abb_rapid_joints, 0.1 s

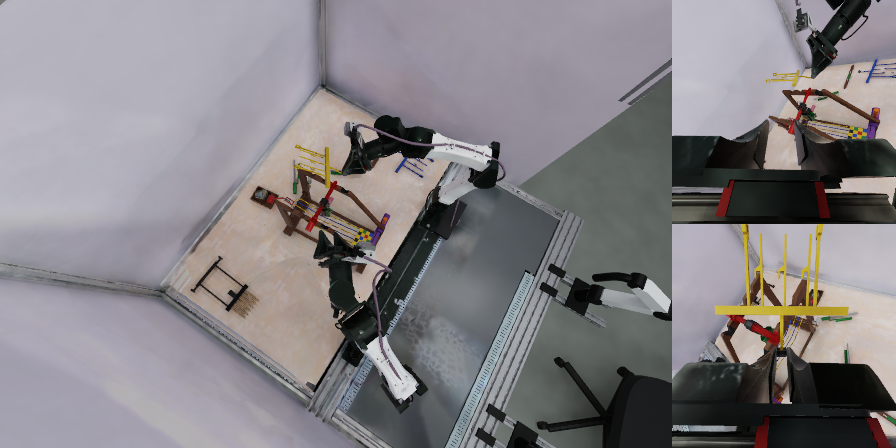R joints 20 77 83 -31 -22 12, 348 -110 345, 66 64 -38, 53 -76 -37, 15. L joints -22 56 83 -29 33 35, 252 127 466, 59 -81 -5, -69 -47 -55, 39. Camera 128 300 1298, 15 -24 -96, -84 -54 1
T_ROB_R: MoveAbsJ [19.8,76.9,83.4,-30.8,-21.5,12.0], vmax, fine, tool0;
T_ROB_R: g_MoveTo 15.1;
T_ROB_L: MoveAbsJ [-21.6,56.4,82.7,-29.2,33.0,34.5], vmax, fine, tool0;
T_ROB_L: g_MoveTo 38.5;

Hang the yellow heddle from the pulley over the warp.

T_ROB_R: MoveAbsJ [19.6,79.1,92.1,-36.1,-23.8,11.3], vmax, fine, tool0;
T_ROB_R: g_MoveTo 0.0;
T_ROB_L: g_MoveTo 38.3;
